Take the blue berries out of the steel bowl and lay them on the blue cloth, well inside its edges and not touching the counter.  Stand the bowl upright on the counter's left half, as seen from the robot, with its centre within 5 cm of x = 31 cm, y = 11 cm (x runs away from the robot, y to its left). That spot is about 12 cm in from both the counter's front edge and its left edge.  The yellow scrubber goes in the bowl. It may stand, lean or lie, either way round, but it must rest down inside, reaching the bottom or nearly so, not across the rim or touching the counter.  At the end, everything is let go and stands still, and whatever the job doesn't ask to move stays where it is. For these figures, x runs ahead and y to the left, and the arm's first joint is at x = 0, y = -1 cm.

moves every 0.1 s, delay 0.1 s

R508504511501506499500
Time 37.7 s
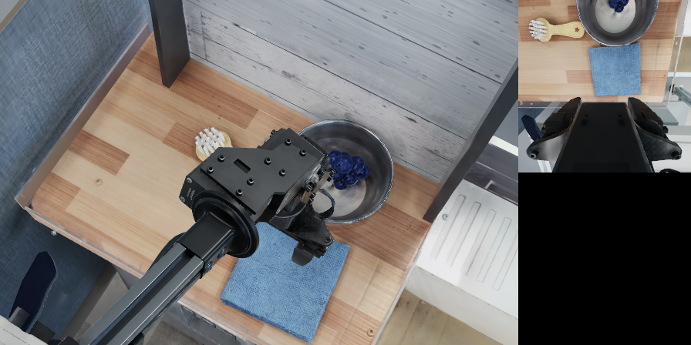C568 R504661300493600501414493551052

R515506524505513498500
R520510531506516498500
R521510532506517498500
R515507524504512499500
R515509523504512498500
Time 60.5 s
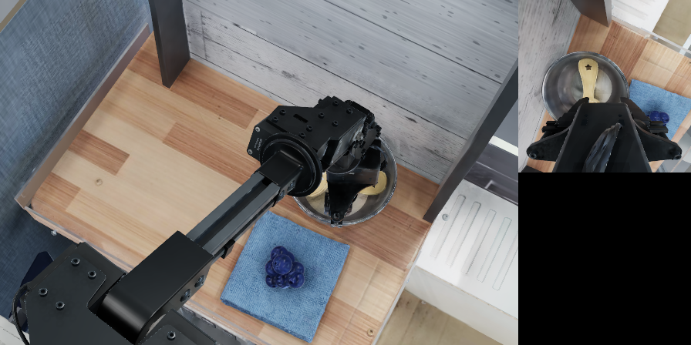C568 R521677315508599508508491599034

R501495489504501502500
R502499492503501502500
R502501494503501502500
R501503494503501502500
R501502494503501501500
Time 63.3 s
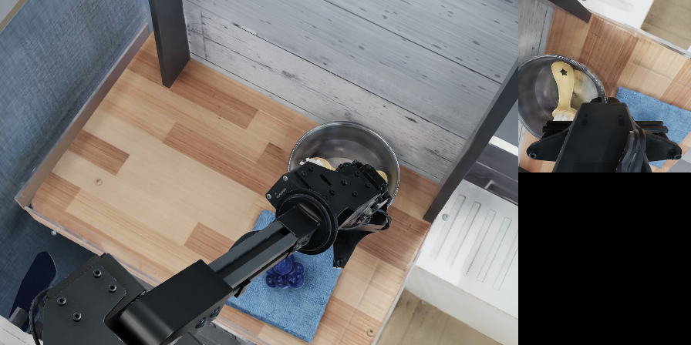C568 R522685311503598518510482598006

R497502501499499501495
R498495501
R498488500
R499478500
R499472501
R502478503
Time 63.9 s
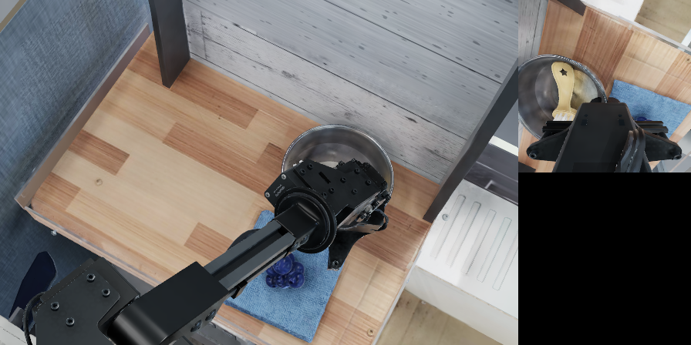C568 R520681310499599516511485598006

R502488503
R501495501
R500496501
R500496501
R501495501
R501497500
R501498501
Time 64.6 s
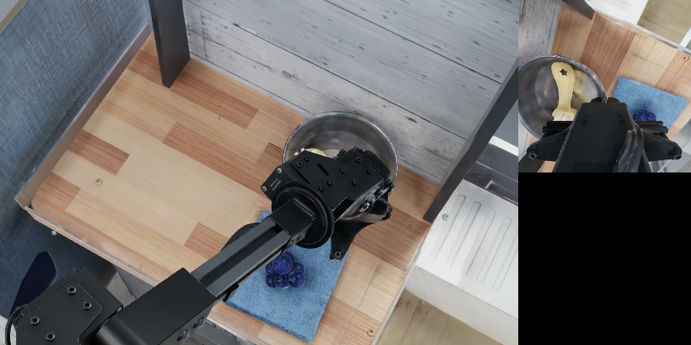C568 R520679311501599517511483598006

hold
hold
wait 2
R488500501
R476500503
R466500505
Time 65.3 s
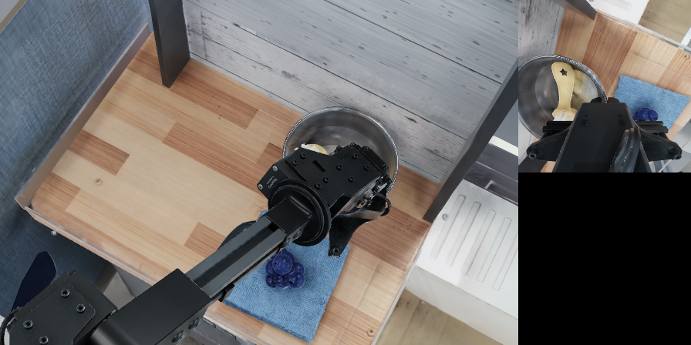C568 R517677312501599517512483598006

R463502504
R468500504
R468501504
R465501505
R465501505
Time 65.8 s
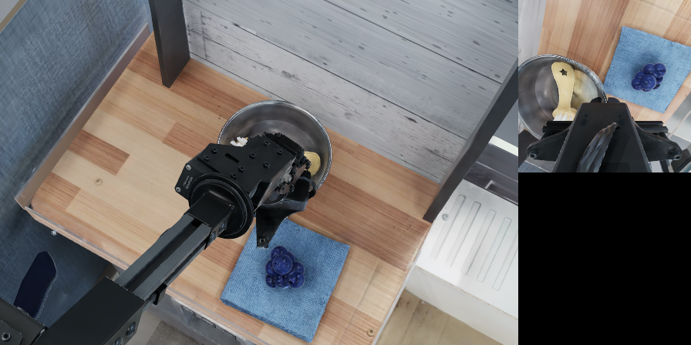C568 R500678314501599516512484598006

R465501505
R464502504
R466502504
R472507503
R479510503
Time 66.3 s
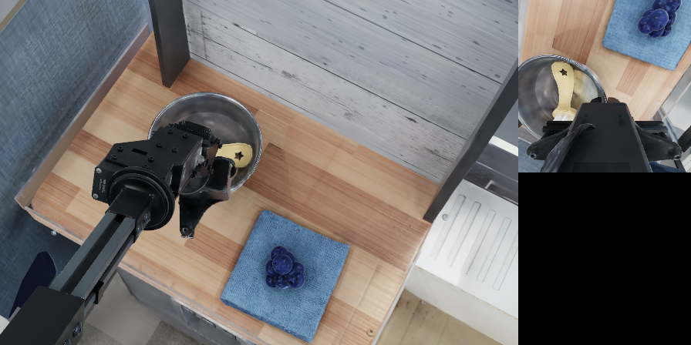C568 R484678317501599517512483598006

R483511501
R489509500
R494511499
R496512500
R497512499
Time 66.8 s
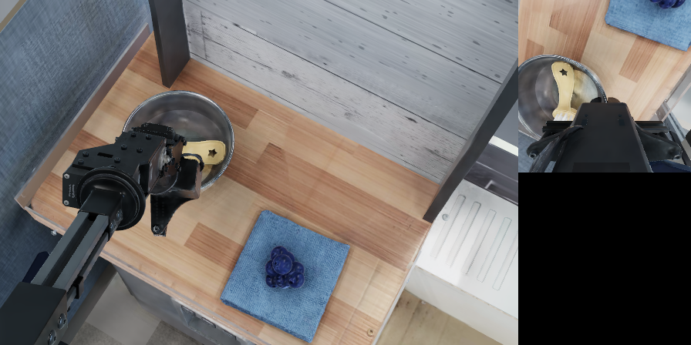C568 R479681318501598518511482598006

R497511498
R498508499
R499509499
R500510499
R500510498
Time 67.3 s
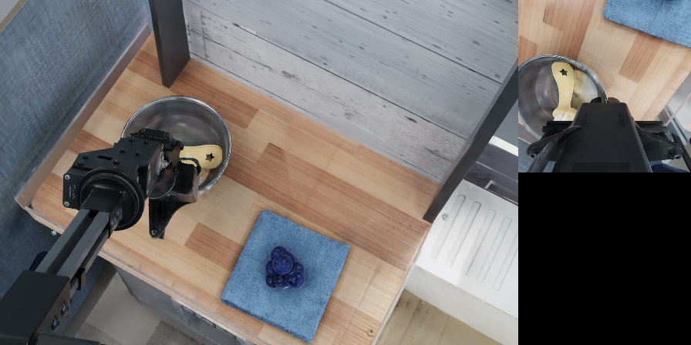C568 R478684318501598518511482598006

R500507498499500500529
R500504498499500500529
R500504498499500500521
R500504498
R500504498
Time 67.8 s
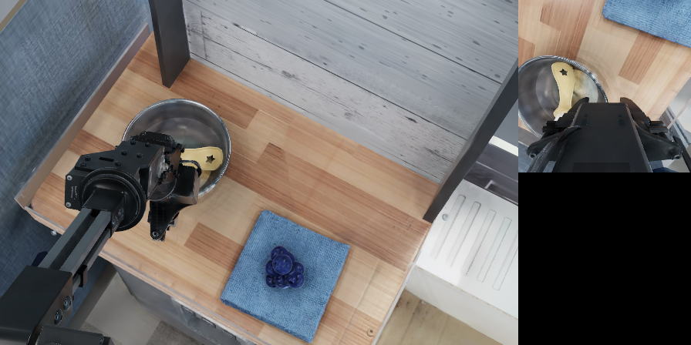C568 R478685318501598518511482598034

R500504498
R500503498
R500502499
hold
hold
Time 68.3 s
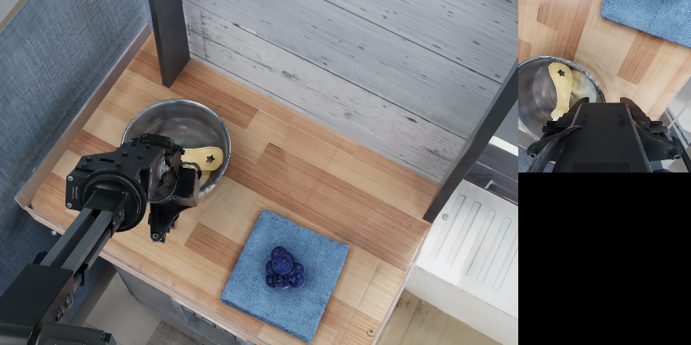C568 R478686318501598518511482598034

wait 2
R500491498
R500482497
R499471497
R499462498
R500461500502501499518
R500462501502500499518
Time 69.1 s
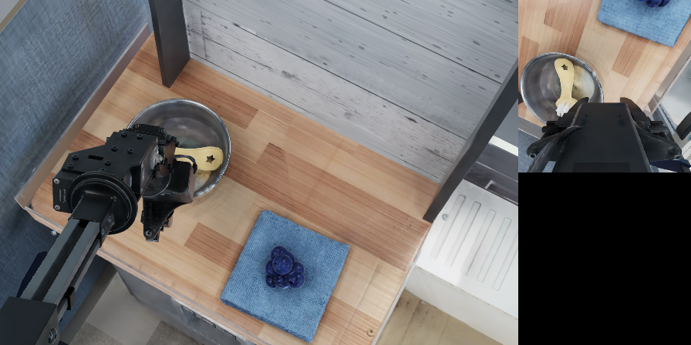C568 R478674315502599516511484598042

R500477501501499500510
R500490502
R500497500
R500498499
R500498500
R500497500
